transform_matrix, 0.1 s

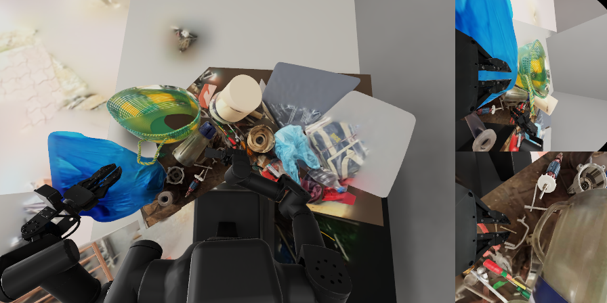R 368 43 25, 2 24 -97, 100 -9 0, 21. L 267 434 353, 75 -32 -58, -38 -92 2, 22. Camera 263 11 967, 15 1 -99, 5 -100 0
right matrix: 0.085 0.996 0.022 0.368 0.967 -0.088 0.239 0.043 0.240 0.001 -0.971 0.025; gripper: 0.021
left matrix: 0.538 -0.380 0.753 0.267 -0.207 -0.925 -0.319 0.434 0.817 0.015 -0.576 0.353; gripper: 0.022

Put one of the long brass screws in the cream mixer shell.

right matrix: 0.087 0.996 0.019 0.367 0.966 -0.089 0.244 0.045 0.245 -0.003 -0.970 0.021; gripper: 0.020
left gripper: 0.021
